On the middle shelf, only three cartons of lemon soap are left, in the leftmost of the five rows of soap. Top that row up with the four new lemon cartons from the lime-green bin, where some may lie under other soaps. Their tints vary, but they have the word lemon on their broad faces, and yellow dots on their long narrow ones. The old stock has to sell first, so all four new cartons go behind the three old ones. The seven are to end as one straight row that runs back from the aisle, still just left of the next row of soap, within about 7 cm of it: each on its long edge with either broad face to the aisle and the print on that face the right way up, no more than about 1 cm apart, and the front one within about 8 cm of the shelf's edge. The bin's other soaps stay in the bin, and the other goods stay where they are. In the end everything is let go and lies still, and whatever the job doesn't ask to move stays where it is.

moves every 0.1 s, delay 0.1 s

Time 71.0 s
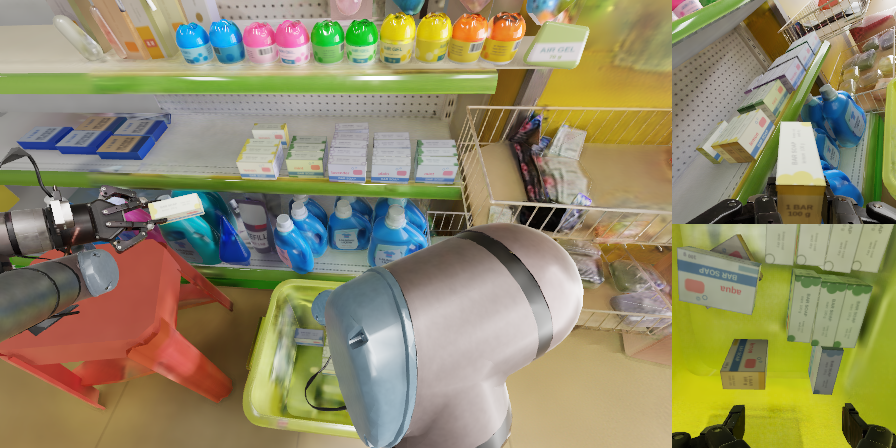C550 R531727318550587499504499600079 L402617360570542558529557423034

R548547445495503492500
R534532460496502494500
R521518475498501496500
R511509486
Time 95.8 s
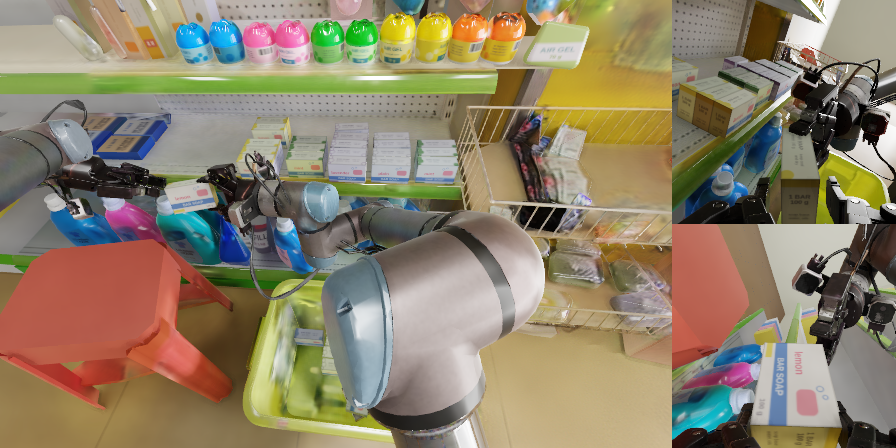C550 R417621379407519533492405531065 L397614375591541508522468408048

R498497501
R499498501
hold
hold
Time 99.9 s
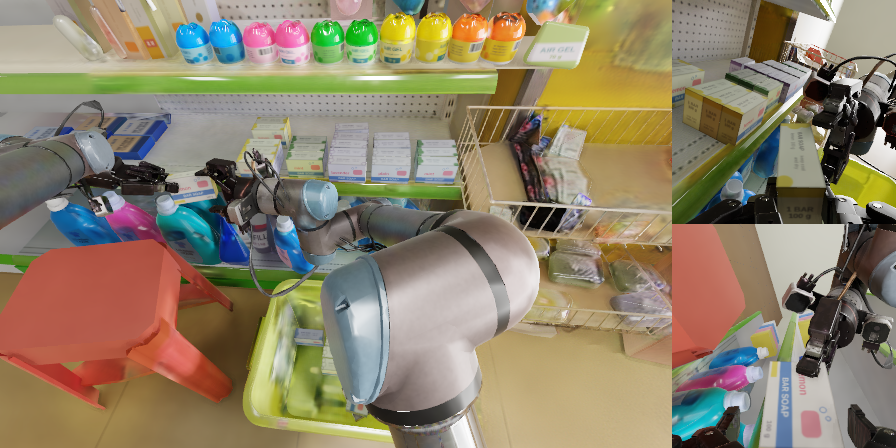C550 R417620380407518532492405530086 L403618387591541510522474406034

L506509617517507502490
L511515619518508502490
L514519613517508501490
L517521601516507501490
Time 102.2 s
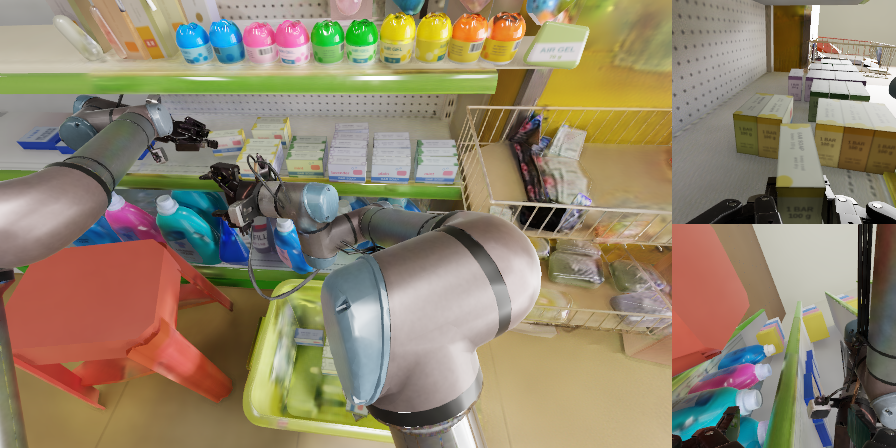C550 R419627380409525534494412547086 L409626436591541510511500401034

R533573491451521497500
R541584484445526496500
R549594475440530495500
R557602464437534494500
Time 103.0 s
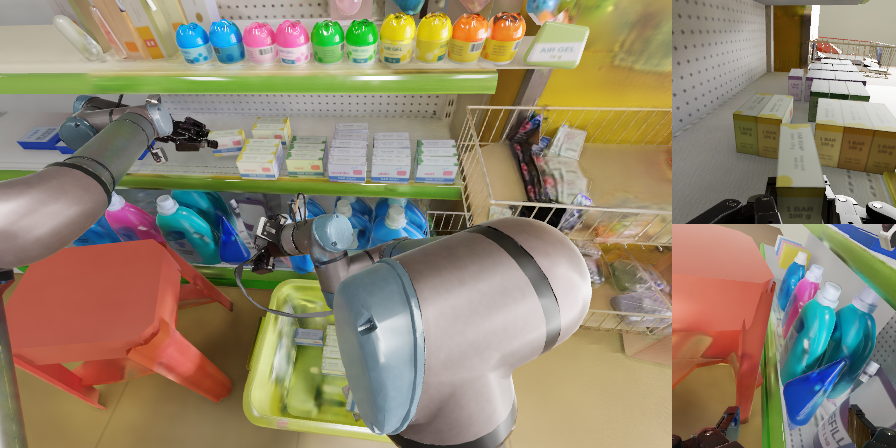C550 R440667368429563533524478595086 L409626436591541510511500401034

R570587430450539488500
R557568442461531490500
R561567434461533488500
R563563429462533487500
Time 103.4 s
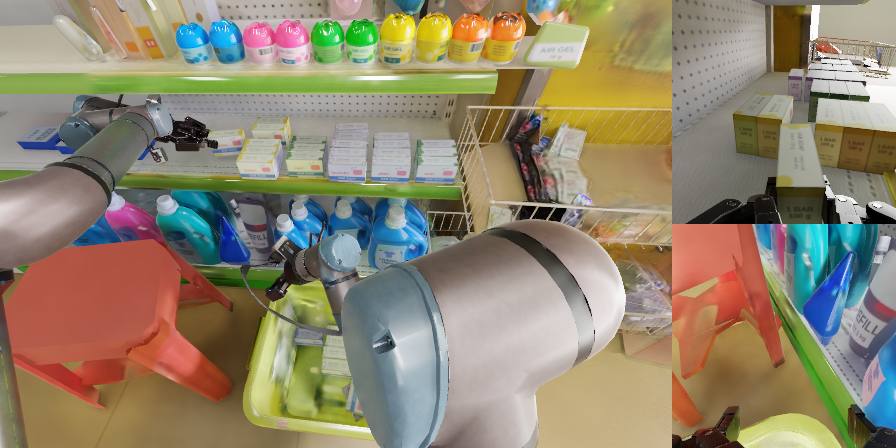C550 R455686353444579524550510586086 L409626436591541510511500401034

R568563421462536485500
R569560416463536484500
R566552418467534484500
R559543425472530485500
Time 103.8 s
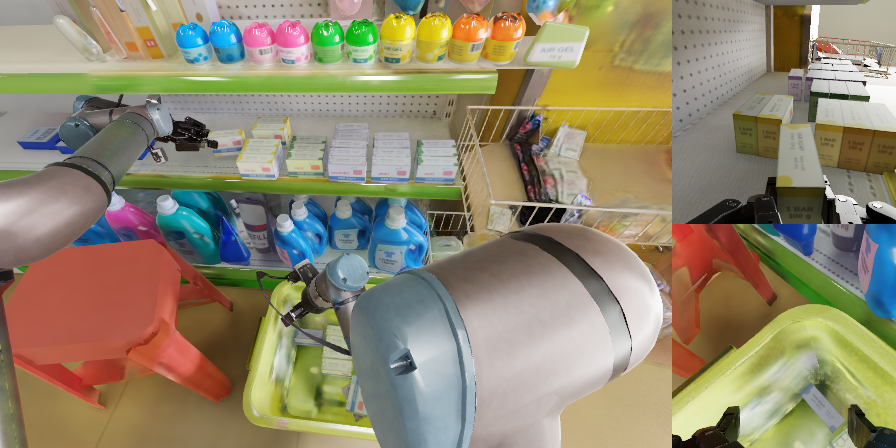C550 R473703332461592509577526558086 L409626436591541510511500401034

R549533437478524487500
R536522453484518490500
R524513470490511493500
R514507483494507496500
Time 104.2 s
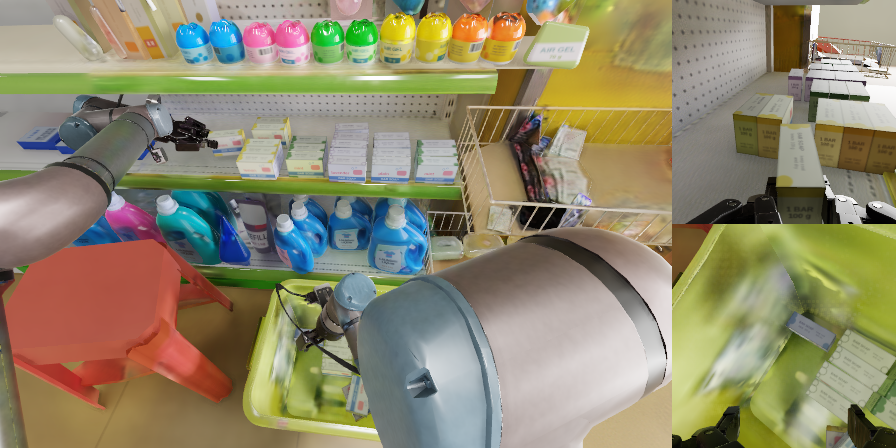C550 R482709319471596500587526541086 L409626436591541510511500401034

R507503491497503498500
R503501496
R501500498
hold
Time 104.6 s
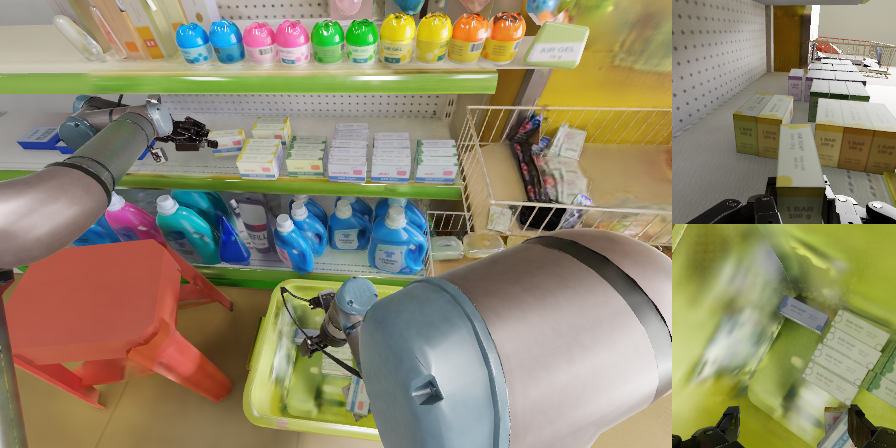C550 R484710318472596499589526538086 L409626436591541510511500401034

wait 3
R502505499499502499500
R508518494496508496500
R516537485492516492500
R526558475488525487500
R535575464485532482500
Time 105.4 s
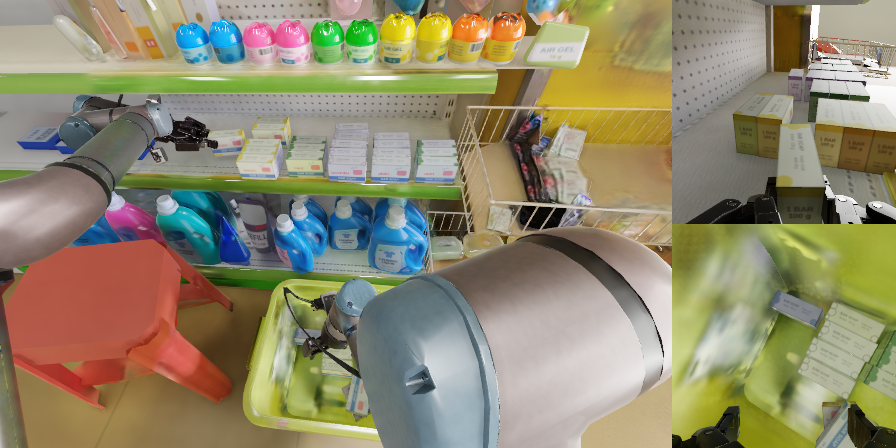C550 R486715316476597497592524530086 L409626436591541510511500401034

R542585456484537479500
R547588450484539476500
R548583448486538476500
R544571452489534478500
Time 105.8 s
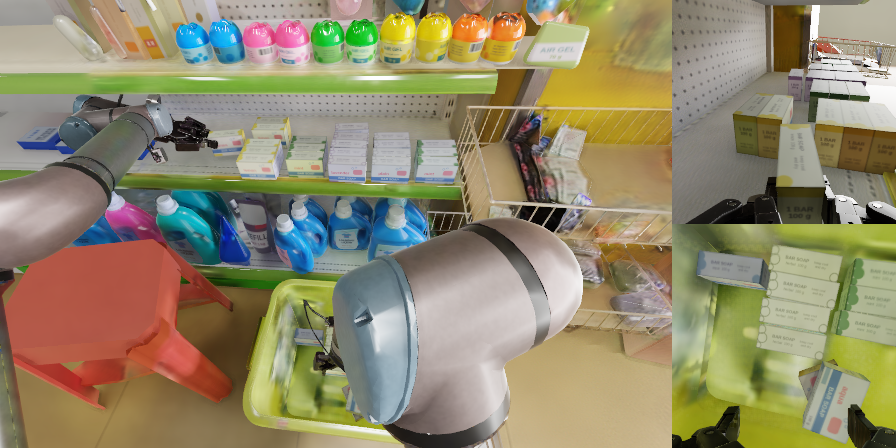C550 R496735306491599489600508497086 L409626436591541510511500401034

R535554461492526482500
R524535473495517488500
R514521484497510493500
R507511491499505496500
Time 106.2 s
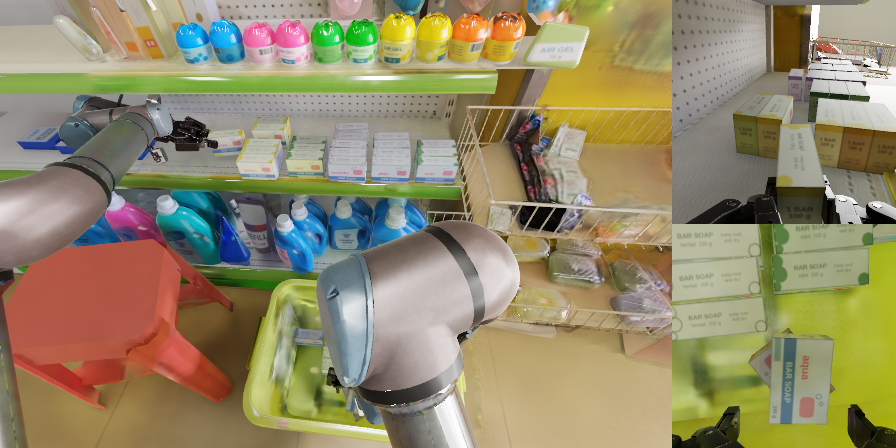C550 R504747297502599483597494477086 L409626436591541510511500401034

R503506495
R502503497
R501502498
R500502499
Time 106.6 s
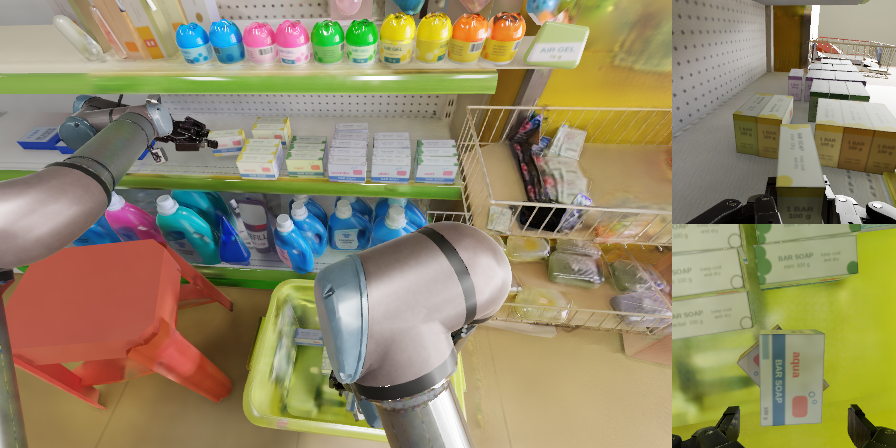C550 R505748296504599483596492475086 L409626436591541510511500401034

R500501499
hold
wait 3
R500501501500500501493 L502501500
R500503502500500501493 L505501500500501500490
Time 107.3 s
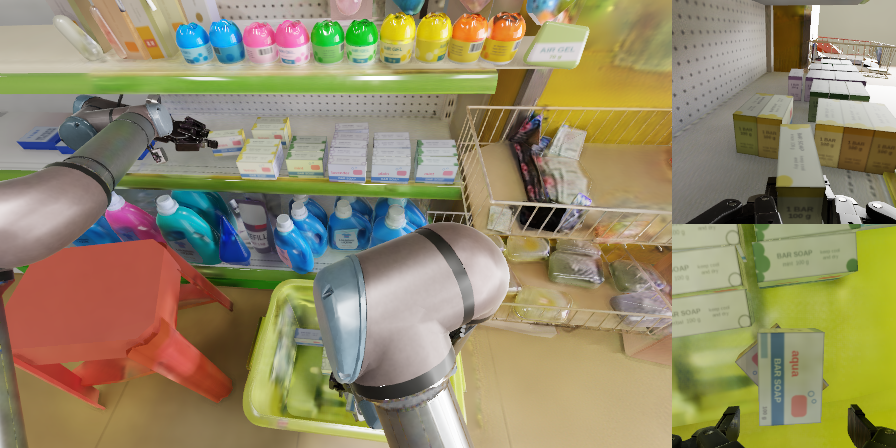C550 R505749296504599483596492475086 L409626436591541510511500401034

R501506503500500500493 L508502501500503499490
R502508503 L513503501500504499490
R502510504 L516504502500506499490
R502511505 L519504502500506499490
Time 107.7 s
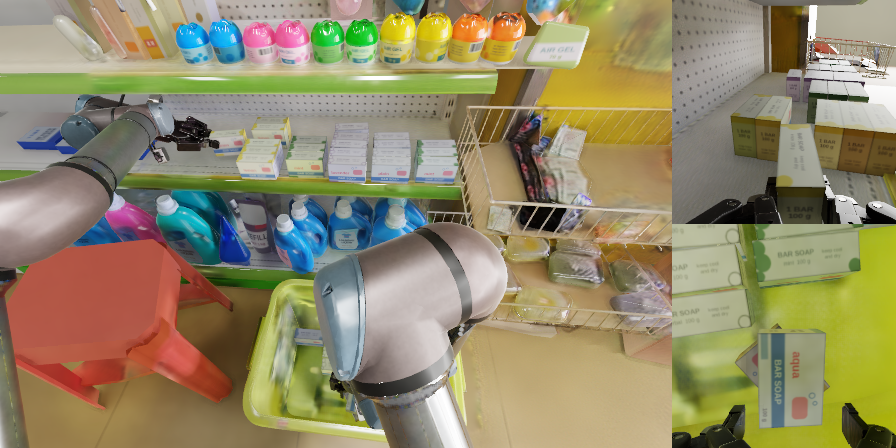C550 R505751296504598483596492475079 L411626437591540508508500400034

R502512505 L521504503500507499490
R502512506 L522503503500508499490
R502512506 L522502503500508499490
R502512506 L522502503500507500490
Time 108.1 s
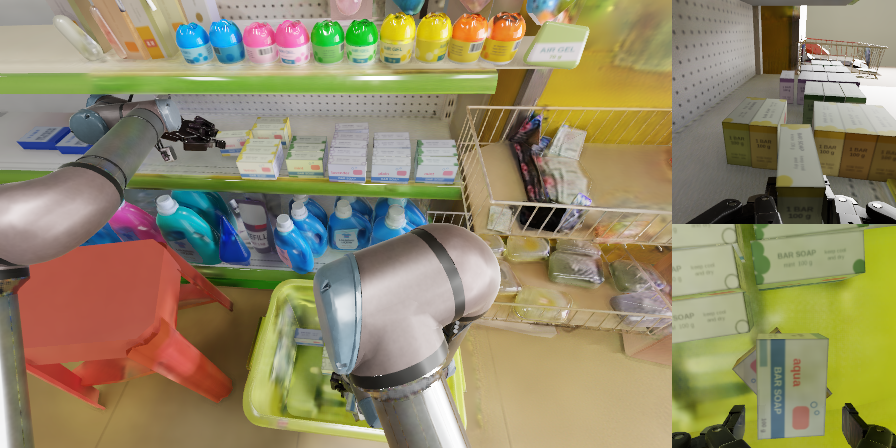C550 R506753297504598483596492475079 L416627437592539503503500400034

R502511505 L522502502500506500490
R502511505 L522502502500506500490
R502511505 L522502501500505500490
R502511505 L522502501500505500490
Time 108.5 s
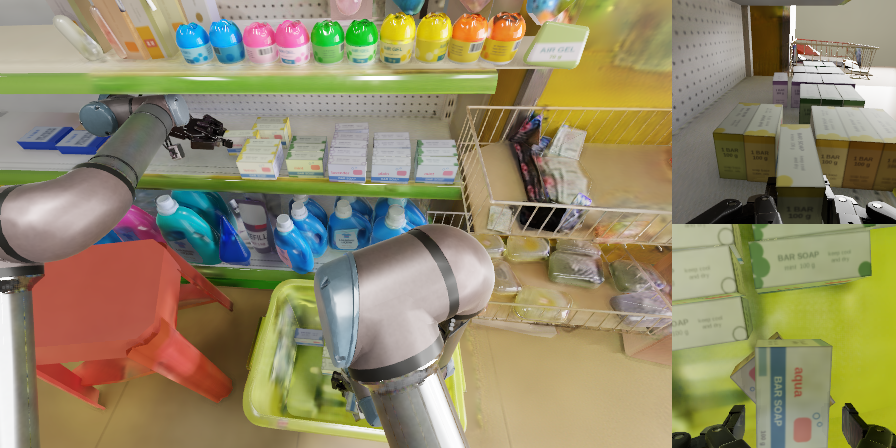C550 R506756298504598483596492475079 L421627438592539498497500400034

R503511505 L522502500499504500490
R503511505 L521502500499503500490
R503510505 L520502500
R502510505 L519502500500502500490
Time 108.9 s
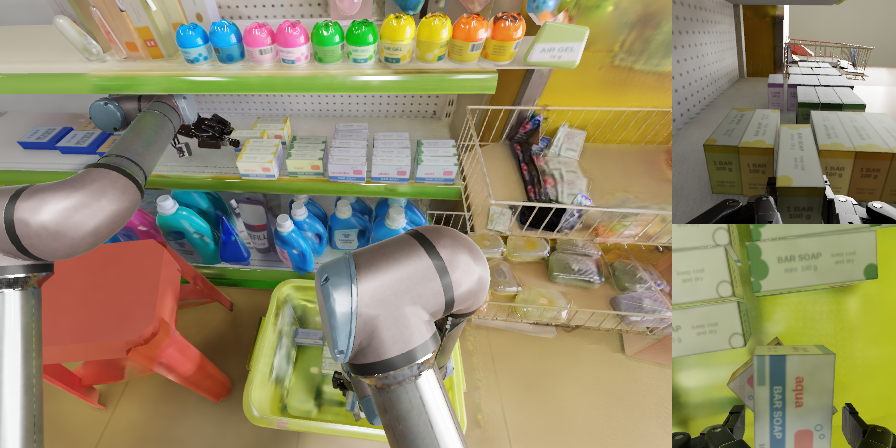C550 R507759299504598483596492475079 L426627438592539495495500400034

R502509504 L517502500
R502508504 L516501500500502500490
R501508504 L513500503
R501507504 L510499505
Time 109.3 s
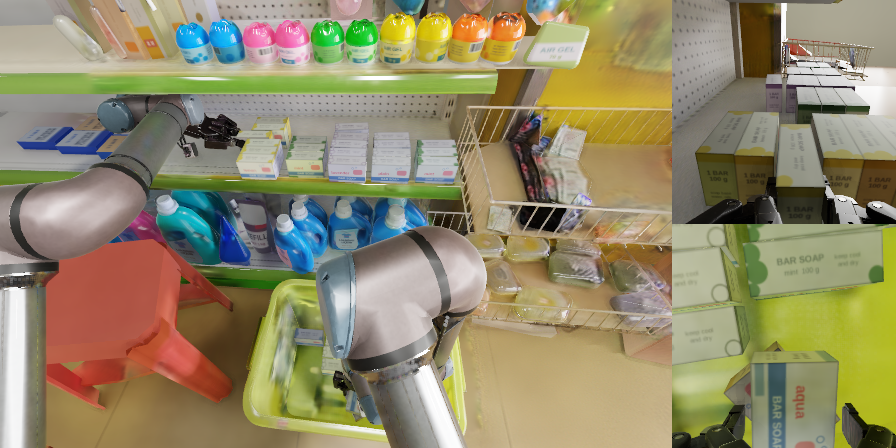C550 R507760300504598483596492475079 L430628438592539494493500400034

R501505503 L507499508
R501503503 L505502510
R501502502 L503502511
R501501502 L502501511
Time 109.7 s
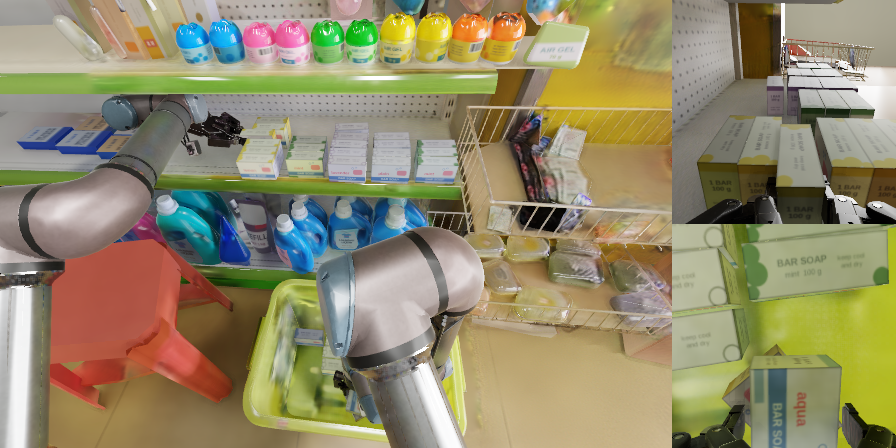C550 R507762300504598483596492475079 L431627440592539493493500400034

L502501509
L502501508
L502502508
L501502507
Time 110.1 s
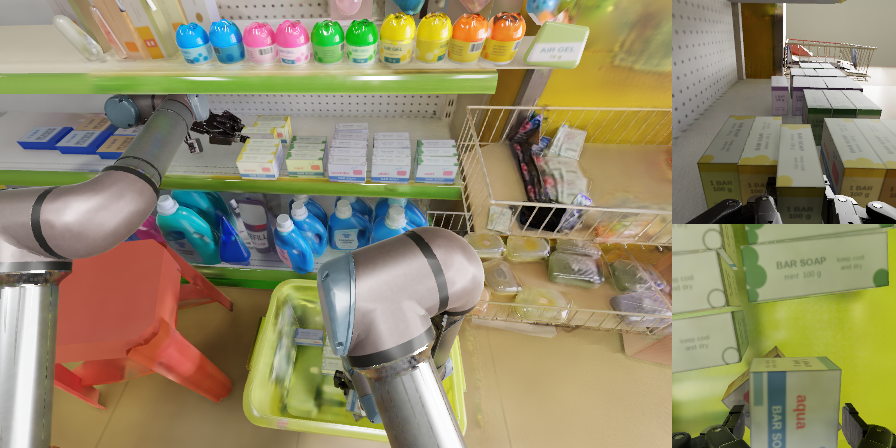C550 R507762300504598483596492475079 L432627442592539493493500400034

L501502507
L501501507
L501501507
L501501506
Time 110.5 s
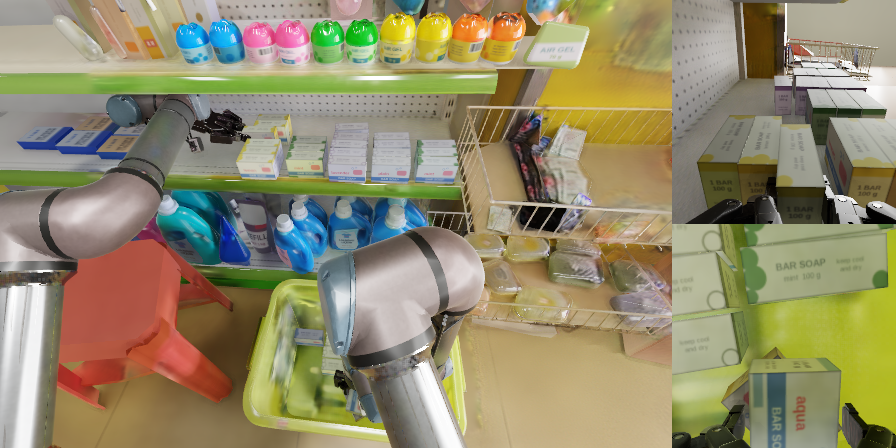C550 R507762301504598483596492475079 L432627444592539493493500400034

L501501505
L501501505
L501501504
L502502504
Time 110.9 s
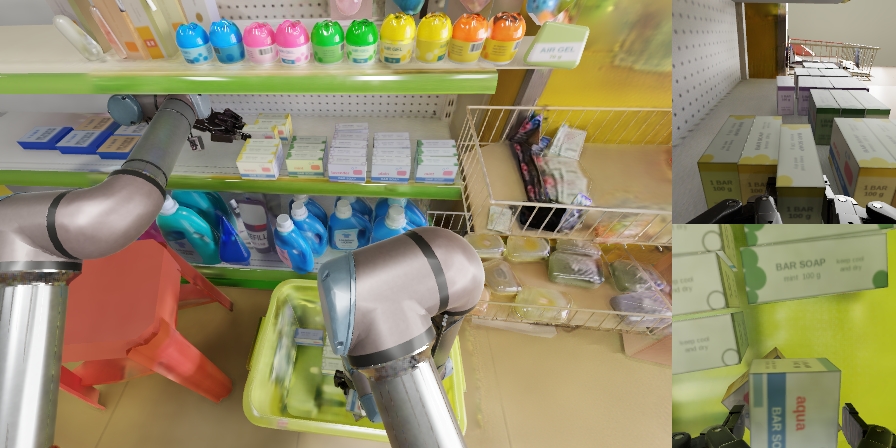C550 R507762301504598483596492475079 L432627445592539493493500400034

L502502504
L502502503
L501501503
L501501503
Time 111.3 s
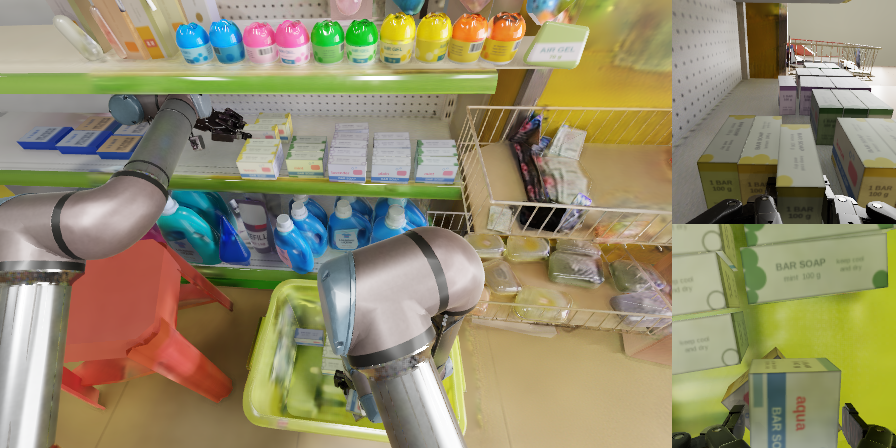C550 R507762301504598483596492475079 L432627446592539493493500400034

L501501504
L501501503
L501501504
L501501504
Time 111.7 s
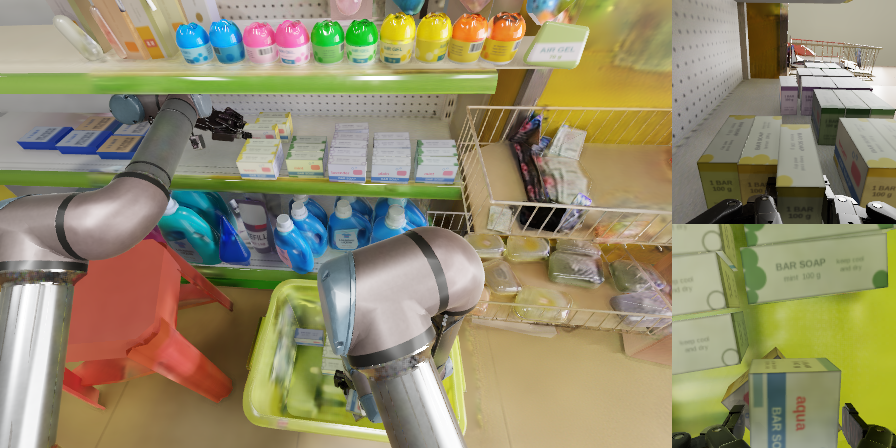C550 R507762301504598483596492475079 L432627447592539493493500400034

L501501504
L501502503
L501502502
L501502501
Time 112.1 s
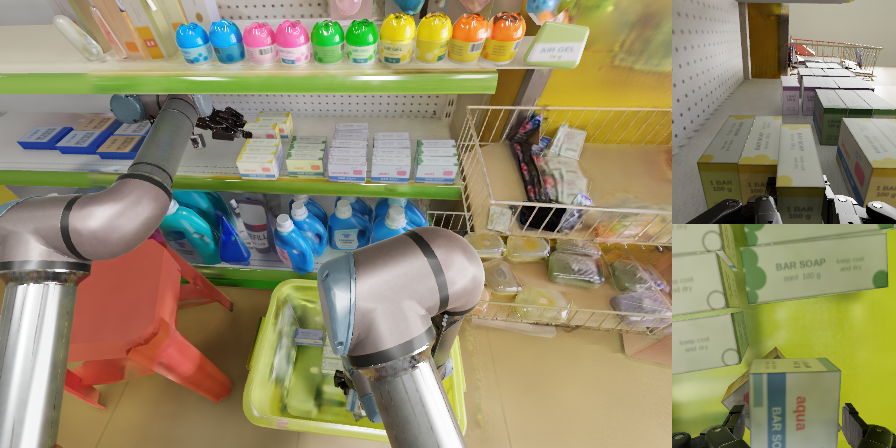C550 R507762301504598483596492475079 L432627448592539493493500400034

hold
hold
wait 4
R500500500500500500460 L500500500500500500514
R500500500500500500460 L500500500500500500514
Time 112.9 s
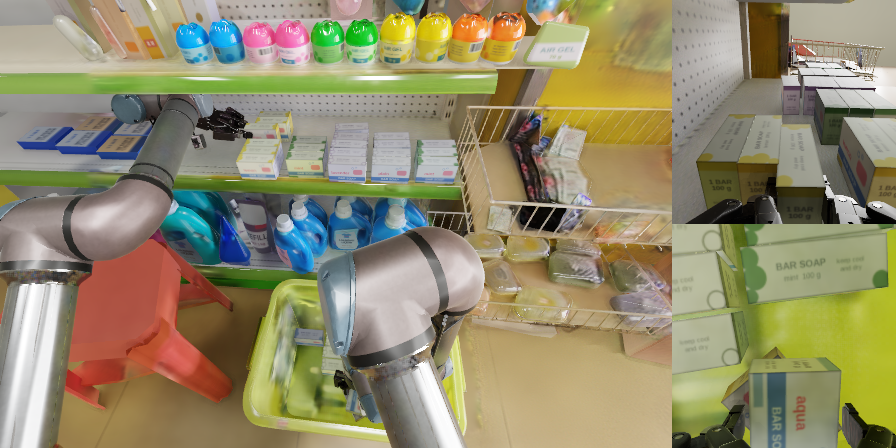C550 R507762300504598483596492475079 L432628448592539493493500400034

R500500500500500500460 L500500500500500500514
L500500500500500500514
R500500500500500500460 L500500500500500500513
R500500500500500501460
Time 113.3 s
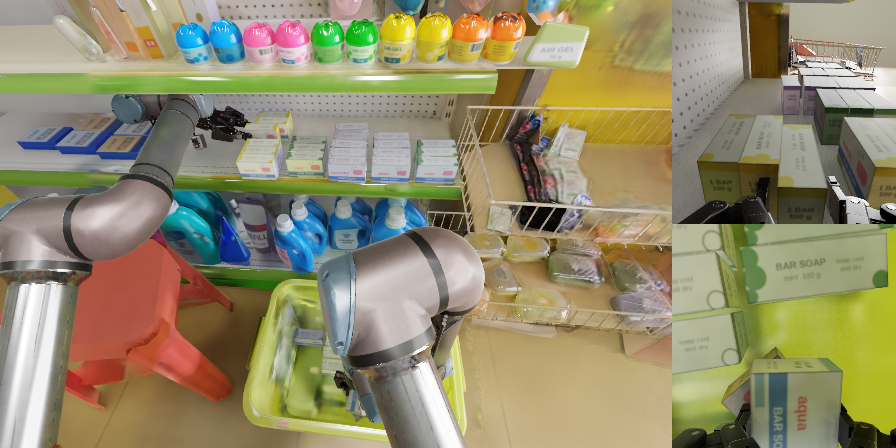C550 R507762300504598483596492475066 L432628448592539493493500400048

R500498500500500501460 L497500500
R500495500500500500460 L495500500
R499491501 L491500501
R499487501 L487500501500499500500
